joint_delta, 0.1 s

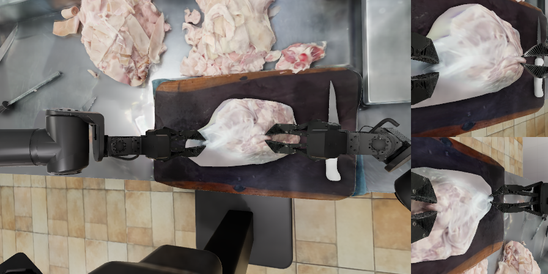R joints -45 -87 84 -112 -39 -17 41, 289 -200 122, 4 82 -57, 100 -4 2, 13. L joints 71 138 45 -131 73 21 0, 275 -7 107, -2 -59 -81, -100 2 0, 14. Camera 300 -219 750, -1 30 -95, -2 -95 -30

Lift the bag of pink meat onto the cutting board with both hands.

R505508505508504500503487 L507507499508491497499486
